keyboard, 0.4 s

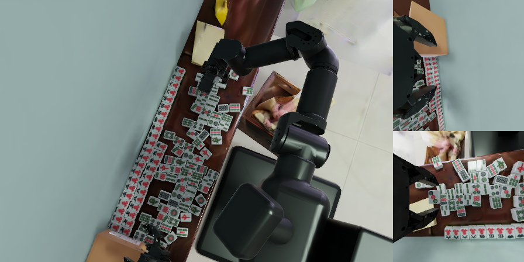R 78 1409 452, 0 100 0, -90 0 43, 45. L -225 1221 -186, -72 57 40, 49 -1 87, 82. Camera 1489, 0 99 15, 100 0 0

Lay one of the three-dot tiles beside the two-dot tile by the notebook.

R> d36 w31 q2 x11
